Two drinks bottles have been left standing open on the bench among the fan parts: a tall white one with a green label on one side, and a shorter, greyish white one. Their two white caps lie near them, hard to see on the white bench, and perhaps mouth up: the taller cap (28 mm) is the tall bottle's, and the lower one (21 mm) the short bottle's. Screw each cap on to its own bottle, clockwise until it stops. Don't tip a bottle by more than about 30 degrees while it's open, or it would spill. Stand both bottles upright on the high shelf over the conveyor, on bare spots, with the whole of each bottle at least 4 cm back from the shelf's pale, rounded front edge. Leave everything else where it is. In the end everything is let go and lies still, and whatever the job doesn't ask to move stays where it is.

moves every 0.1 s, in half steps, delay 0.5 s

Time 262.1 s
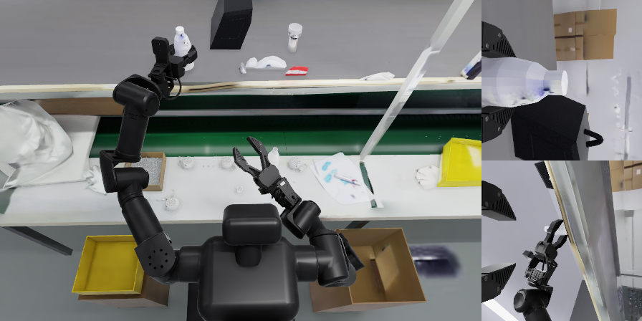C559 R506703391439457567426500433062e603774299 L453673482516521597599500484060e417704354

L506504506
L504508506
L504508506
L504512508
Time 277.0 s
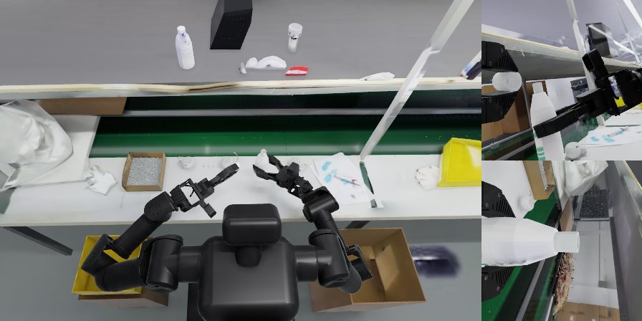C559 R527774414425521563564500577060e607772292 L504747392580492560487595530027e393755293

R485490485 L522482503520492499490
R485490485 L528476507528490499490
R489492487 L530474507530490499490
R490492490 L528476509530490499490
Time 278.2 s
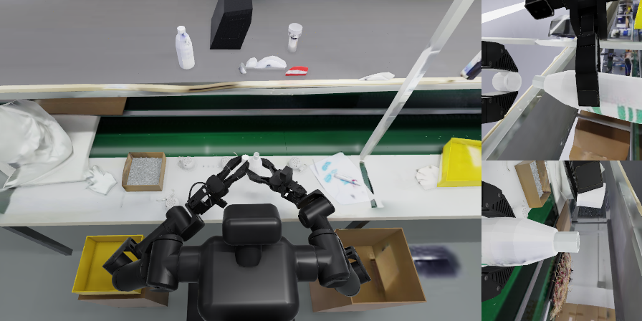C559 R519769407426521564565500576060e606773289 L513738395572468562439515578027e406768294

L508494502508498498490
L508492504510496500490
L508492504510496500490
L506496502
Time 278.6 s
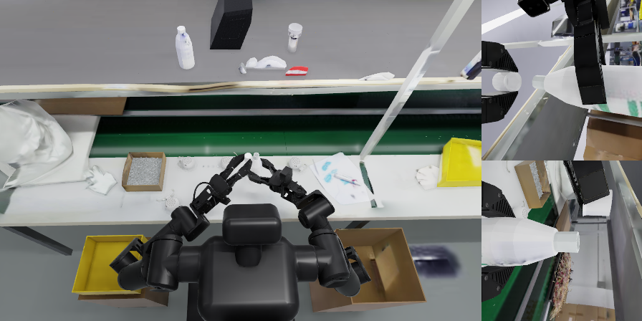C559 R519769406426521563565501576060e606773289 L516736396570463561436506577027e410772295

hold
hold
hold
hold
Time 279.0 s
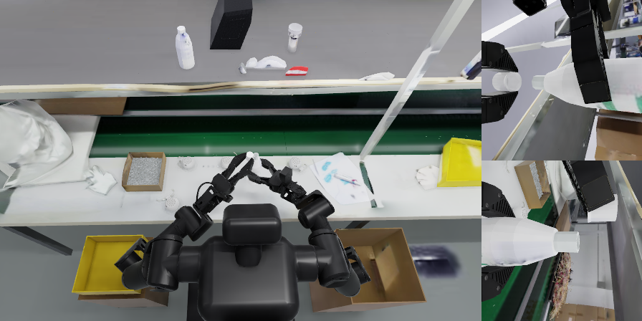C559 R518768406426521563565500576060e606773289 L517734396568459560434501575027e413773296

L510498510
L519498519
L523502521
L525506521
L521510517
L515510513
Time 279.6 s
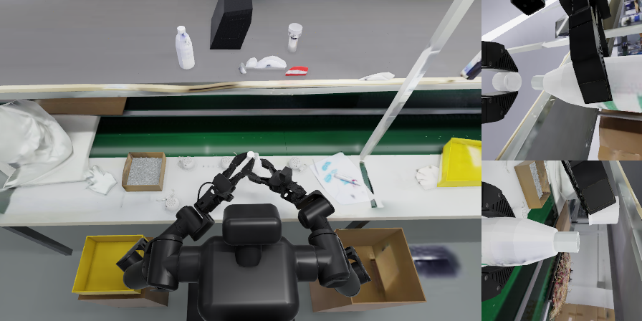C559 R518768406426521564565500576060e606773289 L518734397568458560434500575027e415774297

L508512506
L502512500
L500516500
L500520500
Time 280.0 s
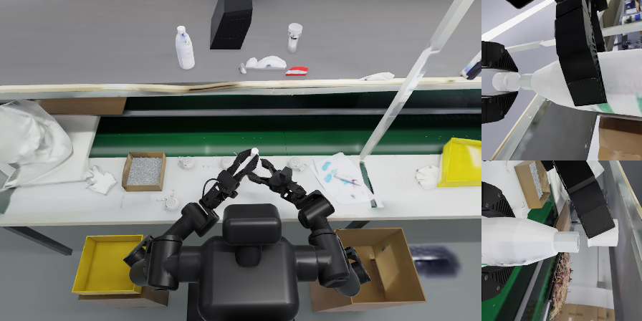C559 R518768406426521564565500576060e606773289 L523735401568457560434500575027e419776300

L500520500
L500520500
L500512500500500500514
L500506500500500500514
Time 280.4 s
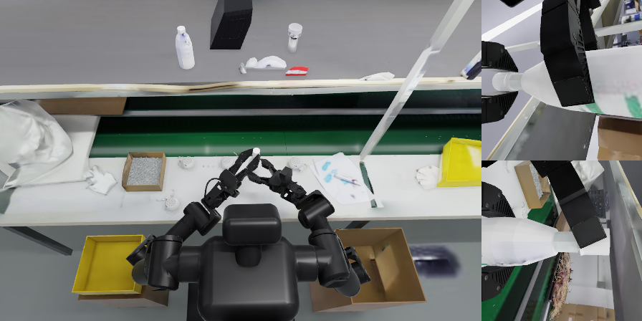C559 R518768406426521564565500576060e606773289 L524737402568457560434500575027e421777301

L500498500500500500512
L500494498500500500505
L500494498500500500462
L500496500500500500461
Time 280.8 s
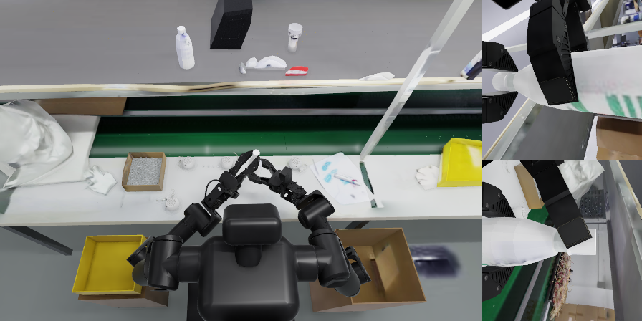C559 R518768406426521564565500576060e606773289 L524740402568457560434500575027e422777300

L500500500500500500472
L500500500500500500474
L500504500500500500474
L500508500500500500474
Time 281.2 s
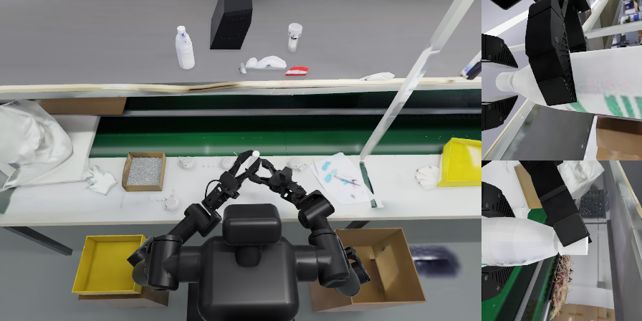C559 R518768406426521564565500576060e606773289 L524740402568457560434500575034e422777300

R500500500500492500490 L500508500498508500490
R498500498500484500490 L500506500498514500490
R496496498500474500490 L498504502502522502490
R496496496500466500490 L498504502500528502490
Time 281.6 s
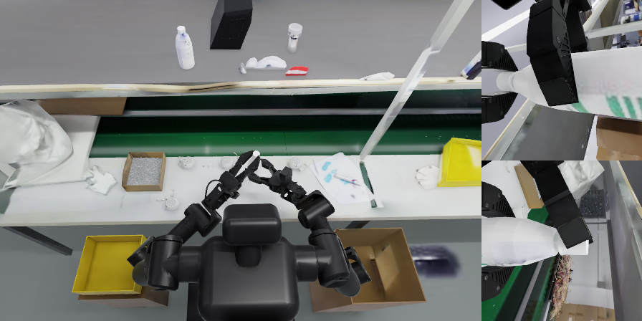C559 R518768406426521564565500576060e606773289 L524740402568457560434500575027e422777301

R498496496502464498490 L496504504500528502490
R498496498502466500490 L496504504502528502490
R498496498502466500490 L496504506502528502490
R500496500502466500490 L496504508500530502490
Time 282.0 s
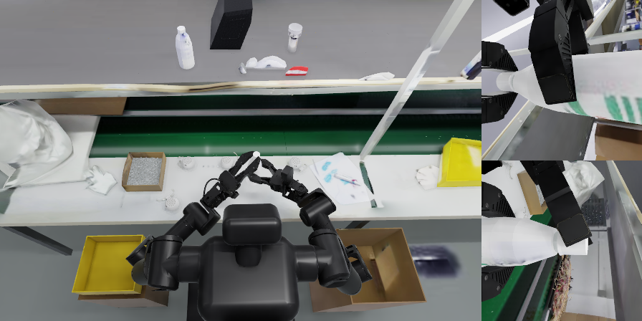C559 R518769405420521557558501581060e608772292 L525740402572457554440501580027e420776302

R500496500500464500490 L496504508500530502490
R500496500500464500490 L496506508500528502490
R502494502502466500490 L498504508500528502490
R502494502502466500490 L498504506500528502490
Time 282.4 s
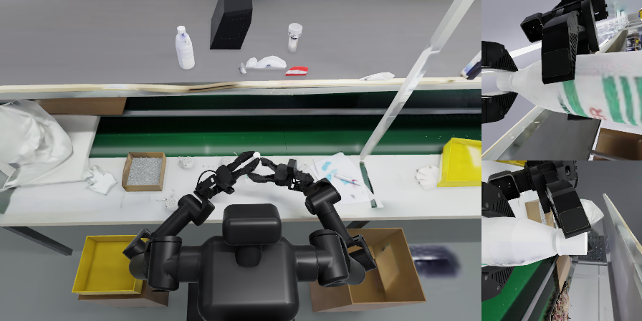C559 R517769403408521534535501594060e612768302 L525740401583457536460500592027e418773308

R502494502502466500490 L498504506500528502490
R502496502500466500490 L498504506500530500490
R502496502500466500490 L498502508500530500490
R502496502500466500490 L498502508500528502490
